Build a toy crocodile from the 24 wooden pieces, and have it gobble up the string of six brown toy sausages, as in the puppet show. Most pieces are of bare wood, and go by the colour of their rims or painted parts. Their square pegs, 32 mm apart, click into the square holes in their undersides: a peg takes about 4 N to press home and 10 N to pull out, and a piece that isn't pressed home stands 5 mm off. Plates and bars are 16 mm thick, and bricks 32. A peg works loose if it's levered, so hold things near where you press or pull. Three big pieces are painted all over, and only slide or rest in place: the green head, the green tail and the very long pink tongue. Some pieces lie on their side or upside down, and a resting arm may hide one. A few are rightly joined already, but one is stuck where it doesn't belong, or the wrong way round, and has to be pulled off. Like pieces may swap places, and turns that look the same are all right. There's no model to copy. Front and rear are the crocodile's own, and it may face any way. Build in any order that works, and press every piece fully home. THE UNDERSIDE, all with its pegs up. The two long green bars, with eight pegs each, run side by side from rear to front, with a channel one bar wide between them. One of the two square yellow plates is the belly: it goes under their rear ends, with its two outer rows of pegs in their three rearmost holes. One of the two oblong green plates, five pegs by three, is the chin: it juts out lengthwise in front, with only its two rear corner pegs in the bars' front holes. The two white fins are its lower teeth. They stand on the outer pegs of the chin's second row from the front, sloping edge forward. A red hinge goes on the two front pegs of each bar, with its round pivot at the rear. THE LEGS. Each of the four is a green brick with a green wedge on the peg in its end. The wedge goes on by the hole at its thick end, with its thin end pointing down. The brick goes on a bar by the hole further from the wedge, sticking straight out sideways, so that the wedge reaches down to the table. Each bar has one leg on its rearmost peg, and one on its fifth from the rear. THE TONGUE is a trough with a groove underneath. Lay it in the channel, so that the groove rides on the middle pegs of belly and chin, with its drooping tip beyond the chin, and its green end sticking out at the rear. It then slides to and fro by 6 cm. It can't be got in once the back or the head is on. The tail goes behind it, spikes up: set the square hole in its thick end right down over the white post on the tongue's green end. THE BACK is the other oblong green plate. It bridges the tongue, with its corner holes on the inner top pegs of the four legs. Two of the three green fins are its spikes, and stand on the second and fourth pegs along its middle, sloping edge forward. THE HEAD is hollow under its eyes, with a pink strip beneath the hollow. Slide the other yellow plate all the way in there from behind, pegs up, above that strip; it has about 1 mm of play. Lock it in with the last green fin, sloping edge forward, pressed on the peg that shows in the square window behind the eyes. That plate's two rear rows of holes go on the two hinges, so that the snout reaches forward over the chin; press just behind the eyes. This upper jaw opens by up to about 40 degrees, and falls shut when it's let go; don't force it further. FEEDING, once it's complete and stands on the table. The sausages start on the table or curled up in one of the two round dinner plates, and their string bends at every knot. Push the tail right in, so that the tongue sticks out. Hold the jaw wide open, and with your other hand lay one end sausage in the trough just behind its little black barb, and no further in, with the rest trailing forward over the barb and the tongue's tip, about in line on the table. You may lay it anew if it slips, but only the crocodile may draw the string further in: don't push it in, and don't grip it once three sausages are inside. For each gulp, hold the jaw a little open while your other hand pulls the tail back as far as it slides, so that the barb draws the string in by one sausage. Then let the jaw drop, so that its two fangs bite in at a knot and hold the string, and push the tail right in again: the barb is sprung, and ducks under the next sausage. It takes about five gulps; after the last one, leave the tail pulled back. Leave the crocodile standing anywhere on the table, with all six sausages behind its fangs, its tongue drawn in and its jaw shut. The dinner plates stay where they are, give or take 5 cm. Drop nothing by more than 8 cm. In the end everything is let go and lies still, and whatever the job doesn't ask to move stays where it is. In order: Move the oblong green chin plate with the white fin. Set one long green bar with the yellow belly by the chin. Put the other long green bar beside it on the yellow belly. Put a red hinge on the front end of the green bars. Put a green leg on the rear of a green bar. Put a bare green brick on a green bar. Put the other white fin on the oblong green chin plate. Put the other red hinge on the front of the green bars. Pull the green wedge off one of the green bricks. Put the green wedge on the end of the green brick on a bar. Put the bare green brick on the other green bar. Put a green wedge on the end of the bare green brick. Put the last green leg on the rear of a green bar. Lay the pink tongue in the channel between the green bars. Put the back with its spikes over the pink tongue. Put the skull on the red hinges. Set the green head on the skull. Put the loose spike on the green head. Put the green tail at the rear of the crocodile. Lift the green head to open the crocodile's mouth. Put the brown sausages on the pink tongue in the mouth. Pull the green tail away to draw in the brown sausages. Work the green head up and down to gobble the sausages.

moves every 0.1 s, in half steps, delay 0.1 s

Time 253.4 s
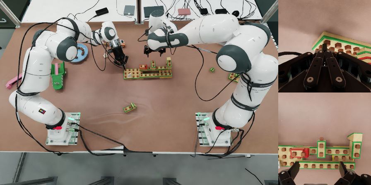C565 R523734431501600500600499505088e595616350 L466764425531573439589501546000e396645382

R500498498 L504542497500494502500
L504542497500494502500
L504542497500494502500
L504542497500494502500
L504542497500494502500
L504542497500494502500
L504542497500494502500
L504542497500494502500
L504542497500494502500
L504542497500494502500
L504542497500494502500
L504542497500494502500
L502522498500496500500
L502504500500498500500
L497480507
L492456513
L487426524
